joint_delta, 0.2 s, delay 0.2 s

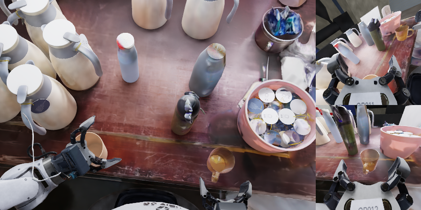R joints -166 -73 76 -139 -93 20 -25, 231 -173 107, 100 7 -1, 7 -100 -1, 125. L joints 98 1 -40 -135 62 23 35, 288 149 186, 62 -79 1, -70 -56 -44, 126. Camera 142 26 874, 34 1 -94, 12 -99 3

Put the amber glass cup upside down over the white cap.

R492510484503502534492501 L510510512503485511526501
